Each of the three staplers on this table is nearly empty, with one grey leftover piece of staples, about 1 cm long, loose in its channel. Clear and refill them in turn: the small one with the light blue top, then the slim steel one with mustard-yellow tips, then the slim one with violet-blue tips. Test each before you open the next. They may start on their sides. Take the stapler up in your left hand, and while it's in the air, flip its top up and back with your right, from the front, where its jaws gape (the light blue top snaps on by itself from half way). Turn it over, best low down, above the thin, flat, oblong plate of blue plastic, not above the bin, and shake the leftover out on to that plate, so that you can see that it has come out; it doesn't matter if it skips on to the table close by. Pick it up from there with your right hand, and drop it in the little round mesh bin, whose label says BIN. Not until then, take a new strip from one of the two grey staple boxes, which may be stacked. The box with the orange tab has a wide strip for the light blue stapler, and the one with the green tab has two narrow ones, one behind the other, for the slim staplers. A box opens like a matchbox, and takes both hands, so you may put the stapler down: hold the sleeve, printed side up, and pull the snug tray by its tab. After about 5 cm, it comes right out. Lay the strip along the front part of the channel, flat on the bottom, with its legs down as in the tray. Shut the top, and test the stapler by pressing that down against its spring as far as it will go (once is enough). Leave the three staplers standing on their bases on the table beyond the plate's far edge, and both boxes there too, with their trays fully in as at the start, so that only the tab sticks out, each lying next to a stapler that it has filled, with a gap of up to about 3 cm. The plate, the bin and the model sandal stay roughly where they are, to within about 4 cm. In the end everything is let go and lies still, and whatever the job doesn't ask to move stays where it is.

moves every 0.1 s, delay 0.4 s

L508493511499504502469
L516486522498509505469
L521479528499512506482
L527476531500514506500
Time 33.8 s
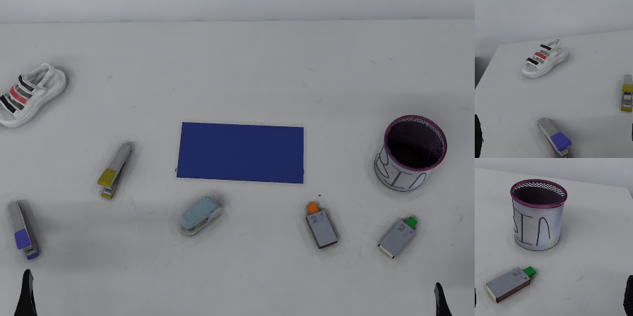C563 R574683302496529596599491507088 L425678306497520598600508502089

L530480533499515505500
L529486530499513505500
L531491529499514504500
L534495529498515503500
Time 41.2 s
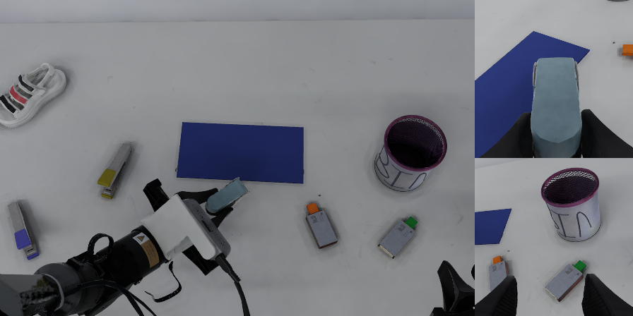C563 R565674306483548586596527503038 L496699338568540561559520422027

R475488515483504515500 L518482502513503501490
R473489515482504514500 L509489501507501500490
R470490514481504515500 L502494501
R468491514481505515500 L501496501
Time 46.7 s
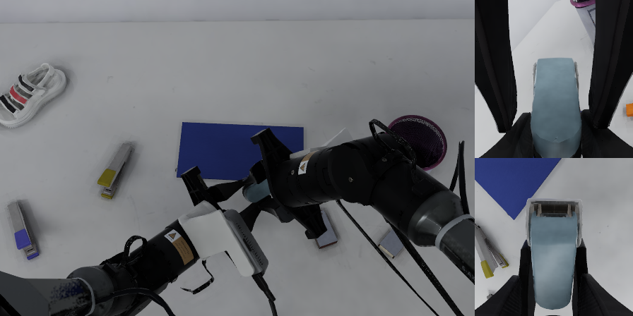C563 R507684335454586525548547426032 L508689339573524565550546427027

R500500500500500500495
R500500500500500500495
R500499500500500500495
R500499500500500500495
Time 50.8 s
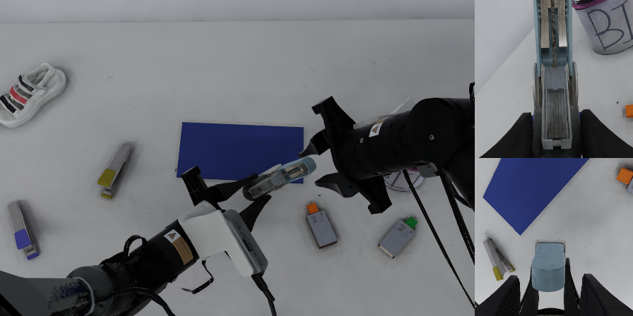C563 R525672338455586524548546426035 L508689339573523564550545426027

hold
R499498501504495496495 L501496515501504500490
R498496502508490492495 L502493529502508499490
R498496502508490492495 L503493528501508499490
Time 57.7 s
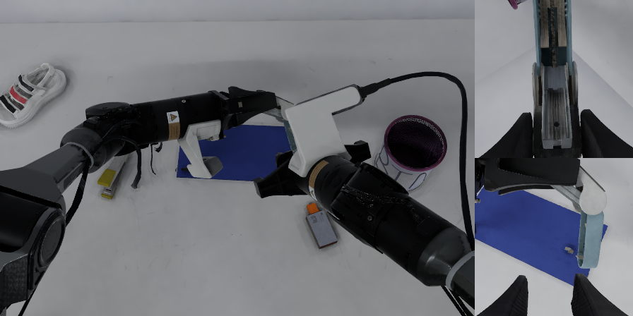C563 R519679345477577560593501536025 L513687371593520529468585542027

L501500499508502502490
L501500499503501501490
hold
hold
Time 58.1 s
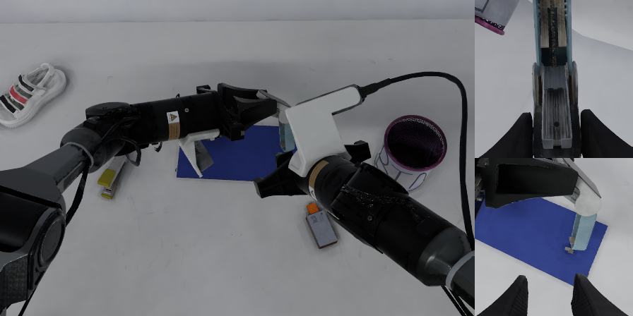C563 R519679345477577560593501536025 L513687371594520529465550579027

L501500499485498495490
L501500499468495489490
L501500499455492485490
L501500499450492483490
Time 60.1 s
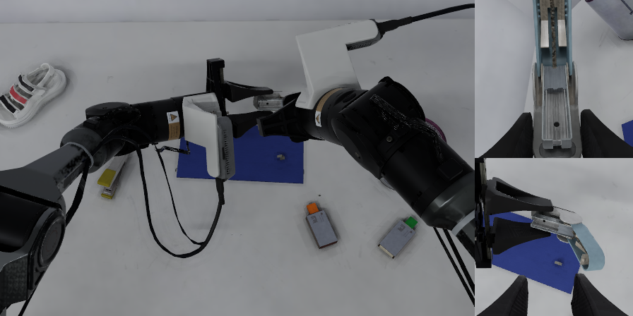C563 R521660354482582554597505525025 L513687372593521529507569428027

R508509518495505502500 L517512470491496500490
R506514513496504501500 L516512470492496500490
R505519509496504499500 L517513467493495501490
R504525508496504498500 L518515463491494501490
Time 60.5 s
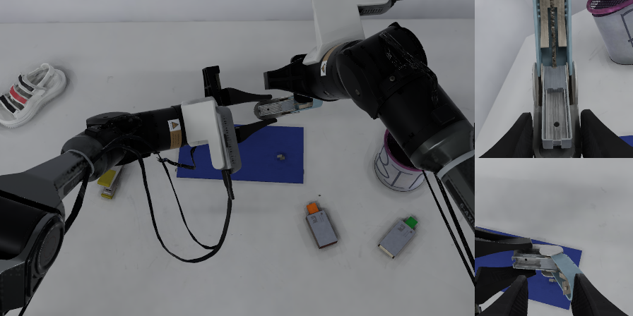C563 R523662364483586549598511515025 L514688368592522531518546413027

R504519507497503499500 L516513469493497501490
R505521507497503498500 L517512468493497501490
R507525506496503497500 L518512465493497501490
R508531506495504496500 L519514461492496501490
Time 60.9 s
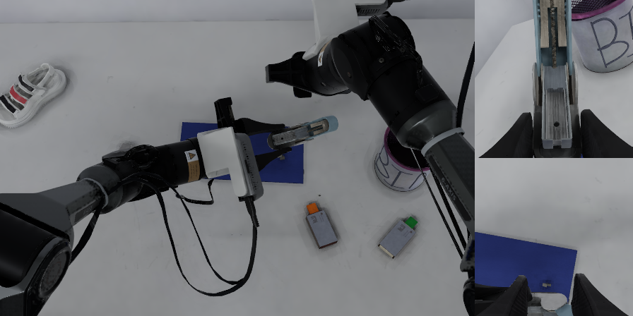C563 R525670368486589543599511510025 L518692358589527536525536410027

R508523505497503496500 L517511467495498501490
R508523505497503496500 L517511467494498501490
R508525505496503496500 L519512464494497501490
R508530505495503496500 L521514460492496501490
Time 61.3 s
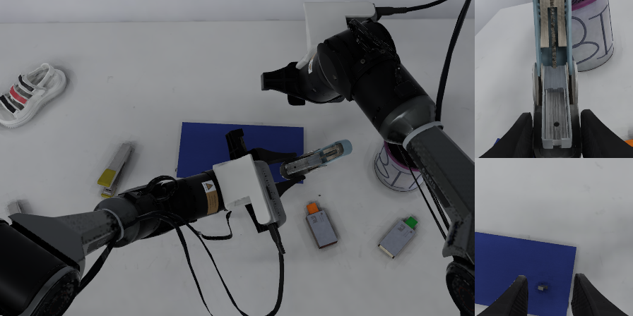C563 R524679370489592539599509507025 L523696348586532540532527409027

R508520504496502497500 L518510468495499501490
R508520506497503497500 L517510468495499501490
R508522507497503496500 L519510465494498501490
R507528509496503496500 L522513459493497501490
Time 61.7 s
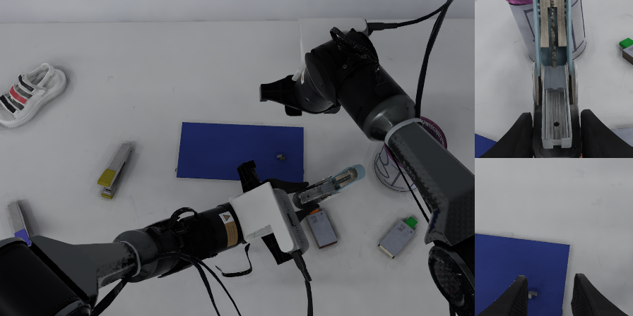C563 R525691371494594533600506503025 L527700338582537543539519410027

R507517507497502497500 L518509468496499501490
R506503505 L517509469496499501490
R506491504 L517509469496499501490
R506487503 L517509468496499501490
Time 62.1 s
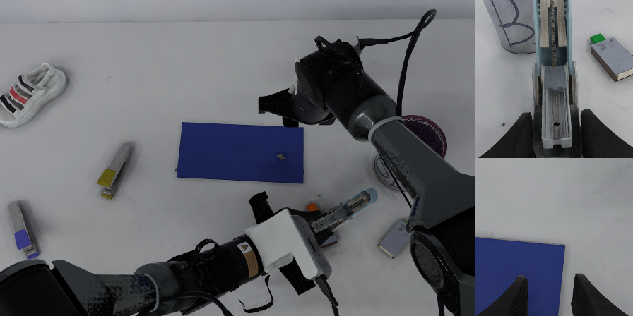C563 R526702372498596527600502501025 L531703328578542546545511412027

R506488502 L517508470497500501490
R506488502 L514506479
R505490502 L513507485501502501490
R504491501 L513508489502503500490
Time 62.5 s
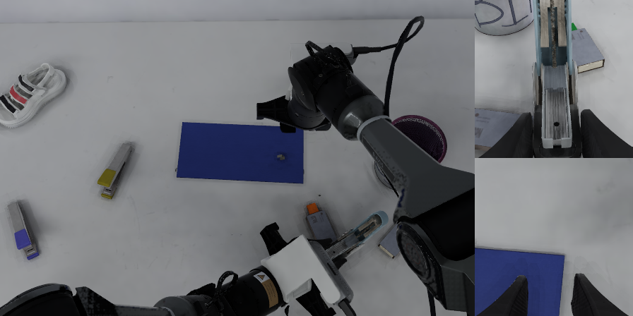C563 R526708373499597524600501500025 L535707319574547548552503415027

R503494500 L513510489502504501490
R501495499 L512508491503505501490
R501495499 L512507492504506500490
R501496499 L511507494505506500490
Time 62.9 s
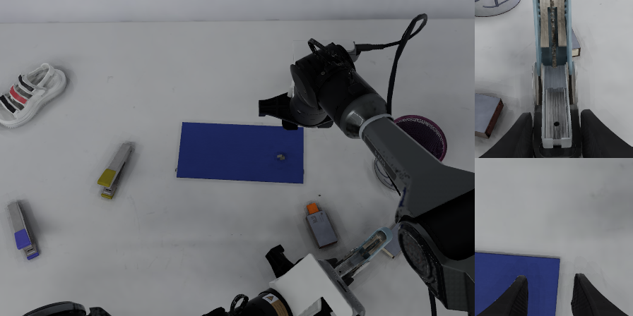C563 R527707374500597525600500500025 L537709313572550549557499418027

R501496499 L511508494505506500490
R501497500 L511507495505506499490
R500498500 L511503495505505498490
L511500496504505498490
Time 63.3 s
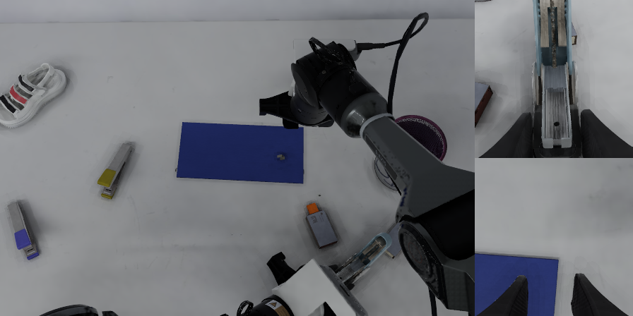C563 R527707374500597525600500500025 L537712312570552549558498419027

L511499495504505499490
L511499495504506499490
L511499495504506499490
L511500494505507500490
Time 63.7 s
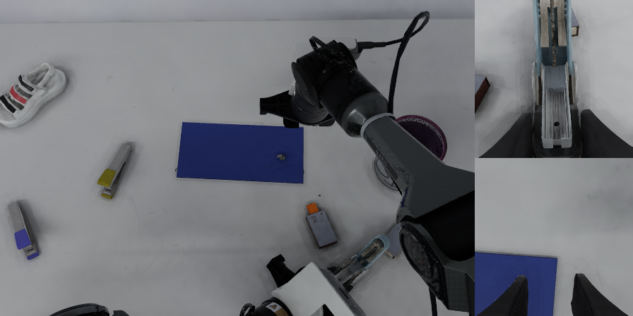C563 R527706374500597525600500500025 L537714312570552550559498419027

L509500494504506500490
L506500495503505500490
L504500497502503500490
L502500498
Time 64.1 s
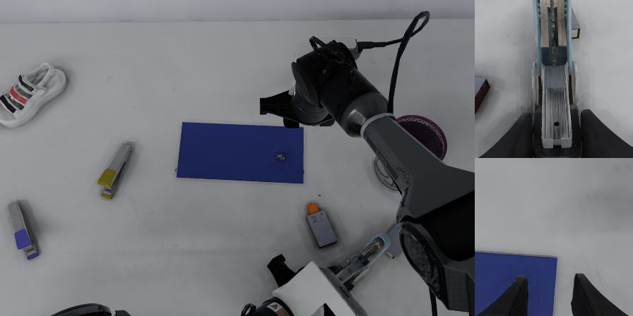C563 R527706374500597525600500499025 L538714312570551550559497419027

hold
hold
hold
hold
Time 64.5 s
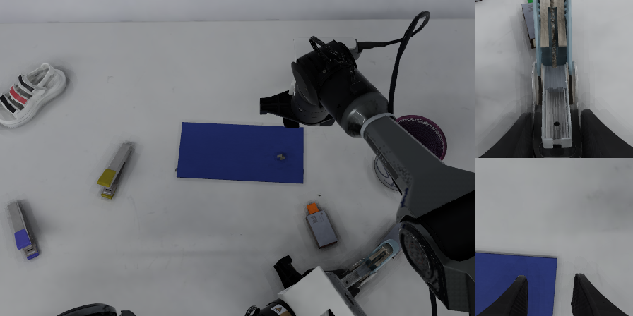C563 R527706374500597525600500499025 L540714311573549548555500417027

R491500488 L499500501500500500518
R483501476 L499500500500500500518
R485502478 L499500500500500500512
R479503475
R479504475
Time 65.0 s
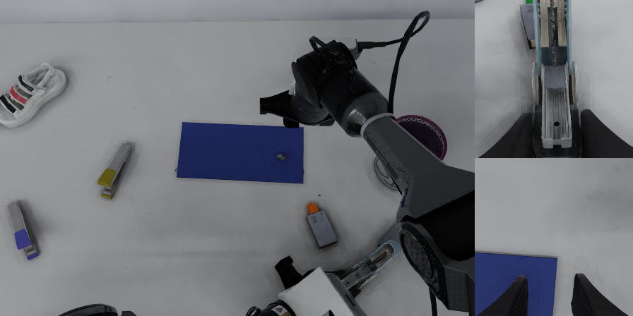C563 R527706374500597525600500499025 L540714311573549548555500416029

R483505477
R489505485 L495494498
R494505492 L492490496
R499505497 L490487494
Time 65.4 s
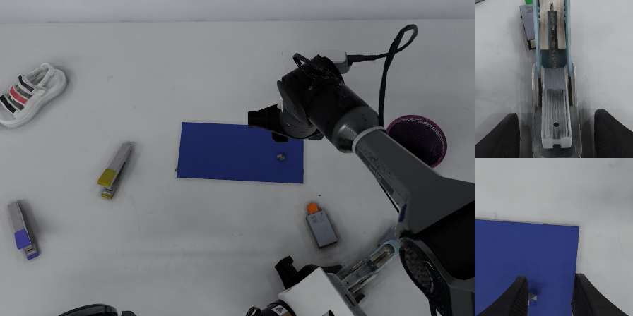C563 R522705367500597525600500499025 L540714311573549548555500416044

R500505498 L493491495
R499506498 L493493496
R499505499 L492496496
R499504499 L491496496
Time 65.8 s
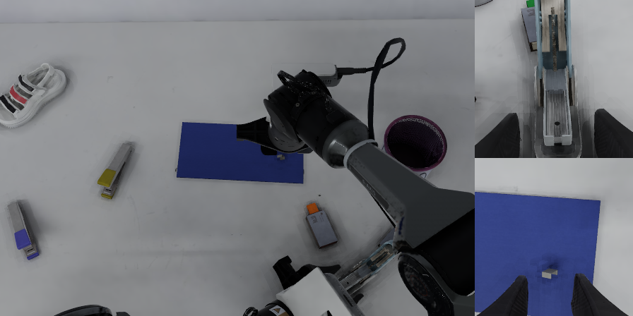C563 R519704362500597526600500499025 L539712311573548548555500416044

R499503499 L491496496
R500503499 L492495496
R500502499 L492496496
L493498497
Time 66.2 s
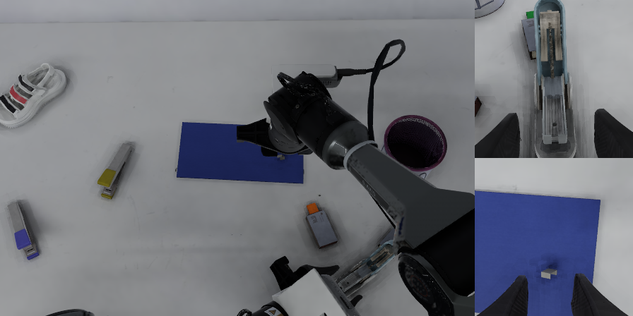C563 R519705362500597526600500499025 L538708309574547548554500416044

L494501498
L495503498
L496504498
L496504498
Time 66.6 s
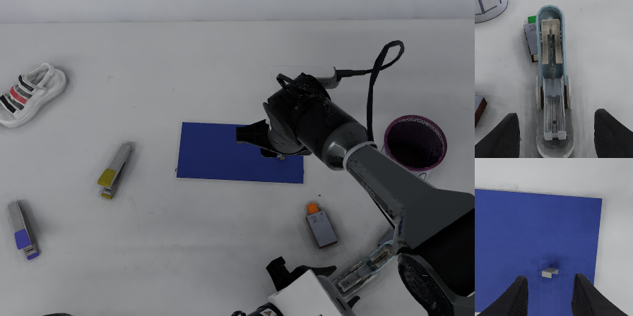C563 R519705362500597526600500499025 L536706308574547548554500416044

L497503499
L498502500
hold
hold
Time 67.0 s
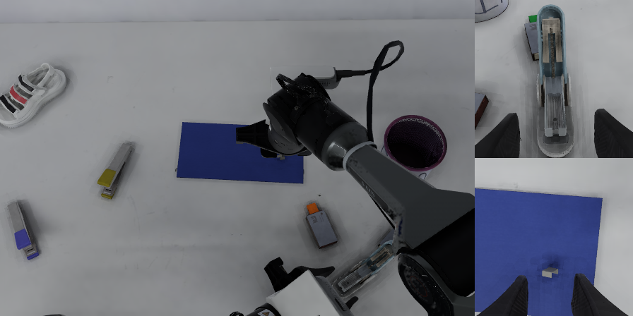C563 R518705362500597526600500499025 L536706308574548548554500416044

hold
R500510500
R499518500
R499522501
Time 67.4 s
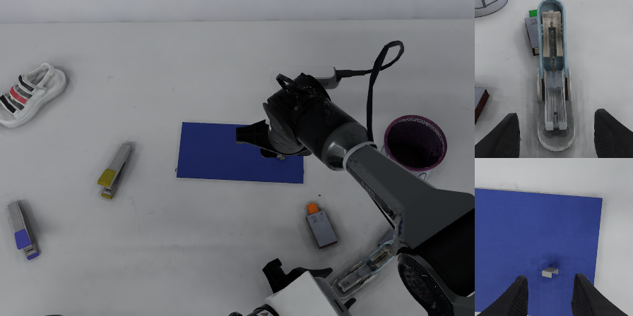C563 R518705362500597526600500499025 L535706308573549548554500416044

R499521501
R499517503
R499514504
R499508503
R500503502
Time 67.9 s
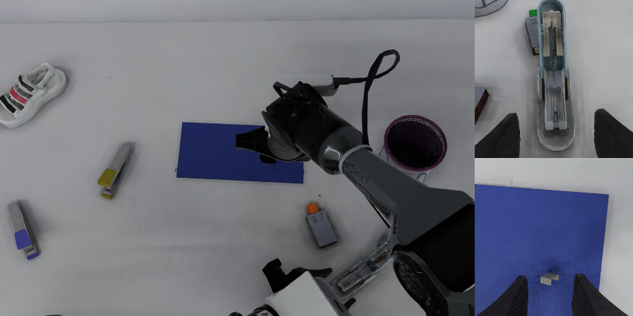C563 R519711362500597525600500499025 L535706308573549548554500416044

hold
hold
R501500501500501501495
R501499501500501501495
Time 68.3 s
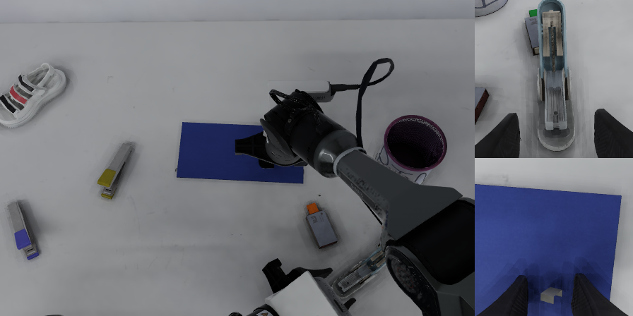C563 R518715362500597526600500500025 L535706308573549548554500416044

R501499501500501500492
R501500500500501500492
R501500500500500500492
R501500500500500500494
R501500500500500500495
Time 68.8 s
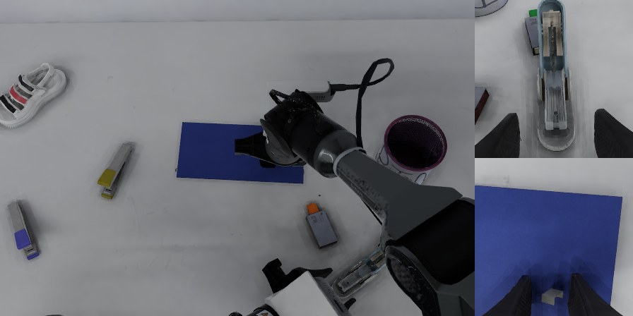C563 R518715362500597526600500500020 L535706308573549548554500416044

R501500500500500500495
R501500500500500500495
R501500500500500500495
R501492499500500500506
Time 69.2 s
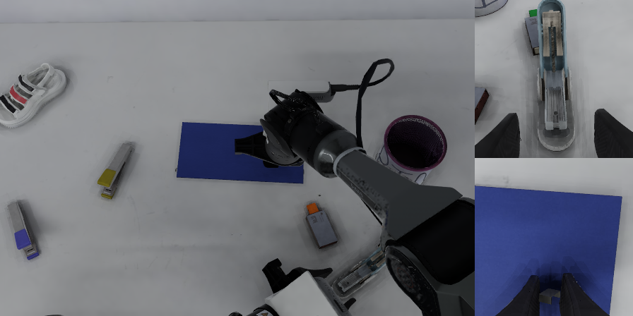C563 R518715362500597526600500499011 L535706308573549548554500416044

R501484498
R501477497
R500471497
R499476499
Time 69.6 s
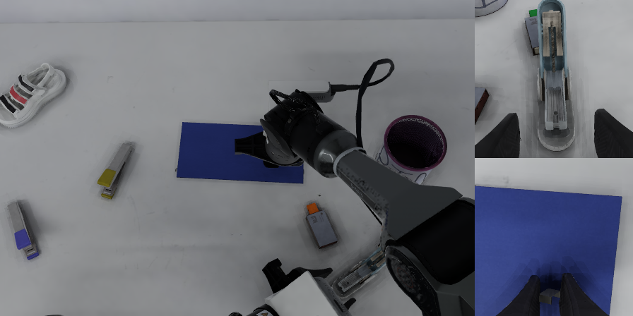C563 R518715362500597526600500499011 L535706308573549548554500416044

R498483500
R497490500
R497493500
R497492501
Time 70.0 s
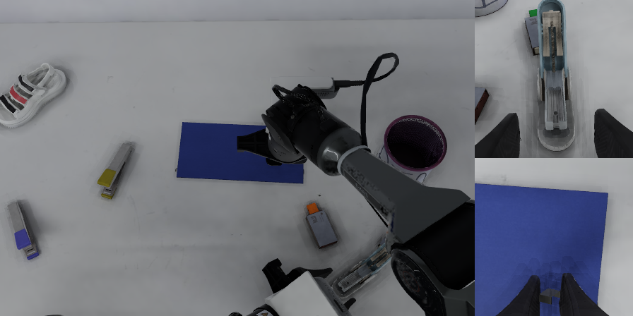C563 R519711362501597525600499499011 L535706308573549548554500416044

R497492501
R497493500
R498496500
R499498500
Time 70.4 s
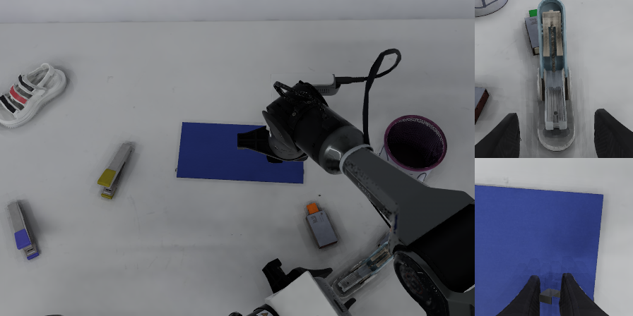C563 R519709362501597525600499499011 L535706308573549548554500416044

hold
hold
hold
R516484499503504500500
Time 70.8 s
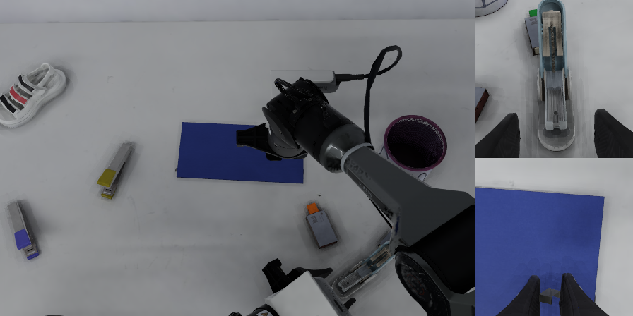C563 R519708362501597526600500499011 L535706308573549548554500416044

R532469497506508499500
R546459497507511498500
R552457498508513497500
R551467498507512496500
R548477498507511495500
R545485498506511495500
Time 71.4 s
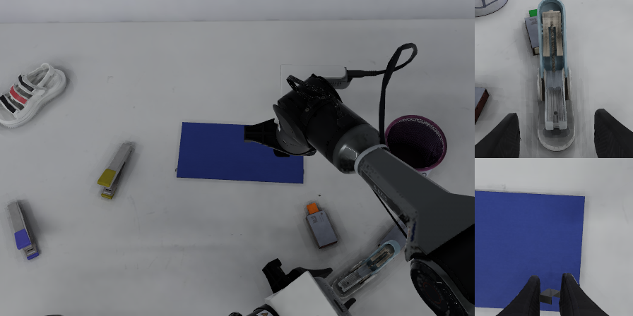C563 R523701361501596529600501495011 L535706308573549548554500416044

R545497499507511496500
R546505501508511496500
R544511503508510497500
R531511505506506497500
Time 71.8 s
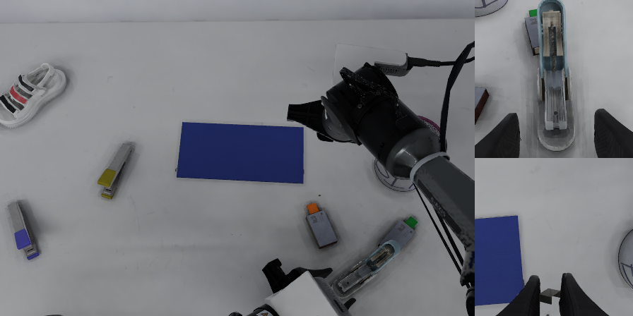C563 R538687360507593537598500482011 L535706308573549548554500416044

R525510503505505498500
R522510502504505498500
R522511501504505498500
R520511501503504498500
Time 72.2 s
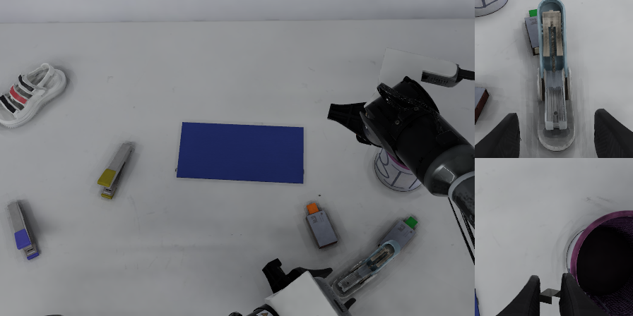C563 R552686359514589543595499470011 L535706308573549548554500416044

R517510502503503498500
R514510502502502498500
R512510502502502497500
R511510502501502497500
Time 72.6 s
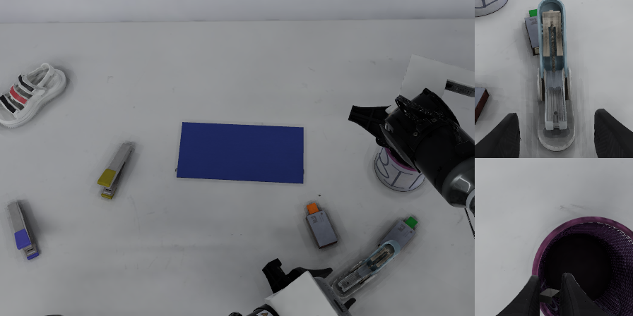C563 R558687358517587546593501464011 L535706308573549548554500416044

R511510502501502498500
R512510501
R509510502
R505509502
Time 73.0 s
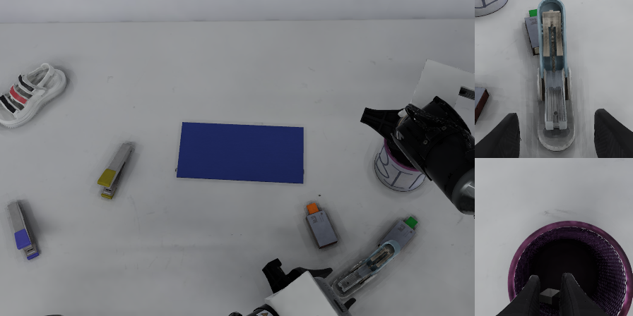C563 R562687358519586547592501460011 L535706308573549548554500416044

R503509503
R503509503
R503509502
R502509502
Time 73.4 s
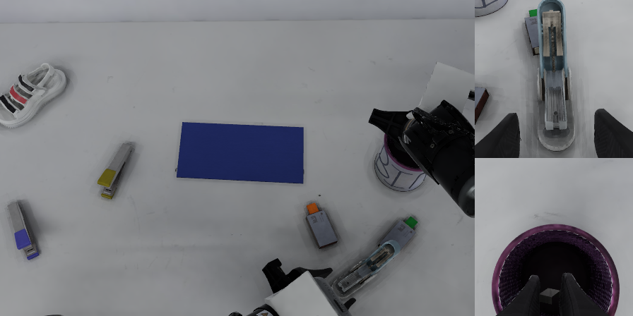C563 R565688357520586548591502458011 L535706308573549548554500416044

R502508502
R501507502
R501506501
R500504500
R500502499
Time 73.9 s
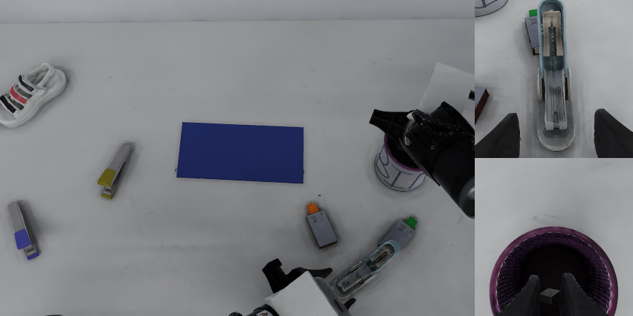C563 R565688358521585549591501459011 L535706308573549548554500416044

hold
hold
hold
hold
